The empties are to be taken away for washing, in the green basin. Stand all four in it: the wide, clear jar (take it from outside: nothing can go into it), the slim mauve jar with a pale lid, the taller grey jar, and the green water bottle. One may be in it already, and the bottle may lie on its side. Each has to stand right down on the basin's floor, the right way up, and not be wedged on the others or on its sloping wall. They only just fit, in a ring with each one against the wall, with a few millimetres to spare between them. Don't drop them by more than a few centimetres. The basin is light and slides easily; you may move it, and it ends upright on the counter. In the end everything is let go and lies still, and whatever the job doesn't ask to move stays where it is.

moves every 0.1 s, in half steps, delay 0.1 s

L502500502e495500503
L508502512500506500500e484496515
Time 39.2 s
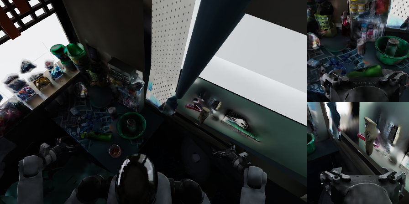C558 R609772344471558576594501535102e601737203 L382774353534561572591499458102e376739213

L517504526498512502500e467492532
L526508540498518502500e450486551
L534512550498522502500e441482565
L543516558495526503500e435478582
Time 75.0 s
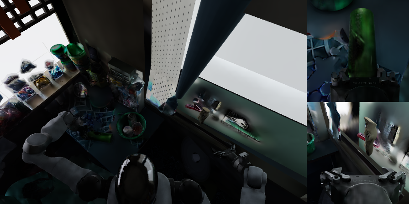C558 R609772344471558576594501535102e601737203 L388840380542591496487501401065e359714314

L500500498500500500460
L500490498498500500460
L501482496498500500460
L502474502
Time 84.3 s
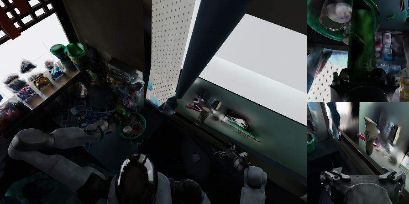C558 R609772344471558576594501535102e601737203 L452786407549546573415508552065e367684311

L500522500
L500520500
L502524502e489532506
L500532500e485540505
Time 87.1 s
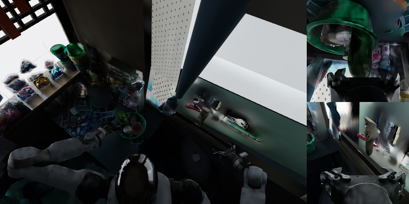C558 R609772344471558576594501535102e601737203 L446797398550546574415508552084e353709294

L488492473
L492490472e503462488
L494494478
L496494479498500502506
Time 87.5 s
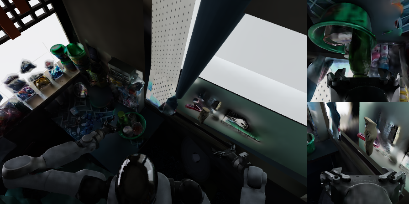C558 R609772344471558576594501535102e601737203 L444795394550545574415508552084e351709286

L497492477498500502506
L497486475
L496486472
L498486473
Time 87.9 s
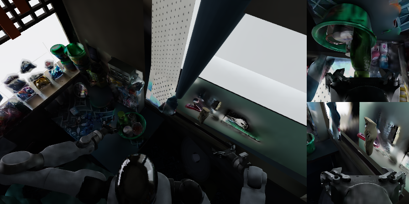C558 R609772344471558576594501535102e601737203 L443790390550545574415507552089e354696289

L498486473
L498486473
L498492479
L500492480496500499505
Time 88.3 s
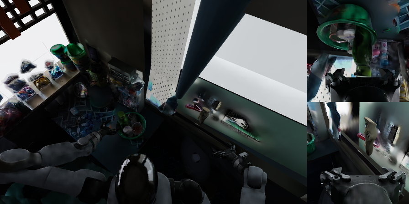C558 R609772344471558576594501535102e601737203 L442787387550545574415507552089e357687288

L500488480496498499505e508478481
L501482478e507476477
L501484476
L501486478
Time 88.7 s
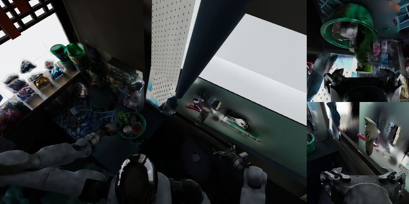C558 R609772344471558576594501535102e601737203 L442782384549545574415508552093e359682285

L501496484
L502504492e498504491
L501508496e495510495
L501508496
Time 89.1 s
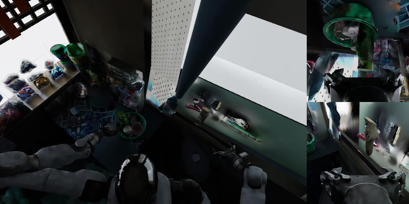C558 R609772344471558576594501535102e601737203 L442781382549545574415508552093e361679283

L499508496
L499508496
L499506496
L498504498
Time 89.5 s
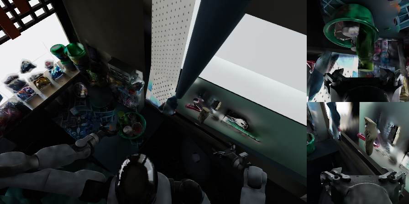C558 R609772344471558576594501535102e601737203 L442781382549546574415508552093e360679283

hold
hold
hold
hold
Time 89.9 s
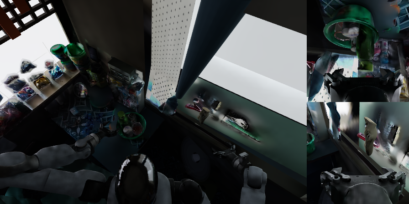C558 R609772344471558576594501535102e601737203 L442781382549546574415508552093e360679283

hold
hold
hold
hold
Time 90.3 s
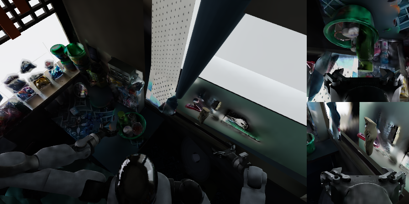C558 R609772344471558576594501535102e601737203 L442781382549546574415508552093e360679283

hold
hold
hold
hold
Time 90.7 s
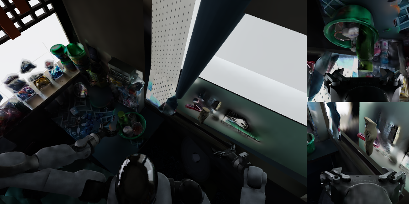C558 R609772344471558576594501535102e601737203 L442781382549546574415508552093e360679283

done
